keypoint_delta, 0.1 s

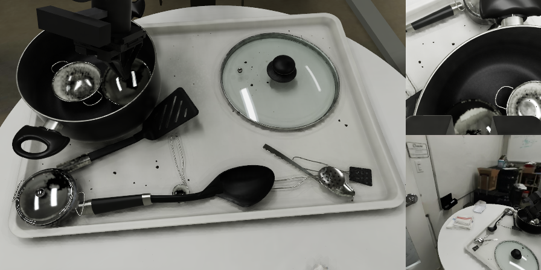R -144 449 356, -18 86 -47, -93 0 37, 8. Camera 539, 0 89 45, 100 1 0

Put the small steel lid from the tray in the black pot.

R499521502494502507508502501
